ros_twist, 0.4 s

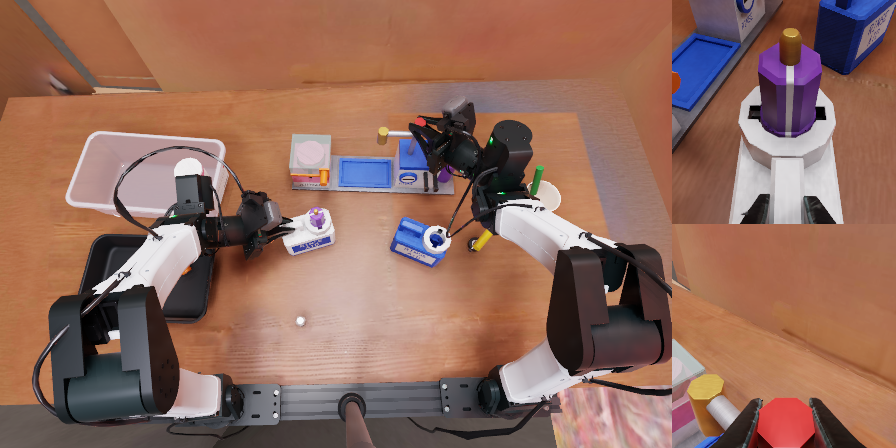R 492 -127 202, 75 65 -16, 65 -76 0, 20. L 326 134 110, 23 -85 -48, -97 -26 0, 14. Camera 68 36 801, 35 0 -94, -3 -100 -1

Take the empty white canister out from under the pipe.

right_twist: {linear: {x: 0.000, y: 0.002, z: 0.003}, angular: {x: 0.02, y: 0.01, z: -0.02}}
right_gripper: {position: 0.048}
left_twist: {linear: {x: 0.000, y: -0.001, z: 0.001}, angular: {x: 0.00, y: 0.00, z: 0.00}}
left_gripper: {position: 0.000}
